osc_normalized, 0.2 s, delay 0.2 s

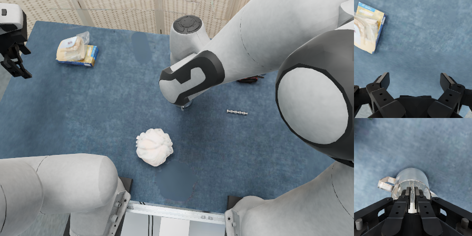R 395 38 71, -1 0 -100, -89 -45 1, 7. L 332 524 221, 0 0 -100, -91 -41 0, 85. Camera -1 -1 815, 36 6 -93, 16 -99 0

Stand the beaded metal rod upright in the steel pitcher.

[-0.004, -0.062, 0.180, 0.027, -0.002, -0.039, 0.49, 0.000, 0.000, 0.000, 0.000, 0.000, 0.000, -1.00]
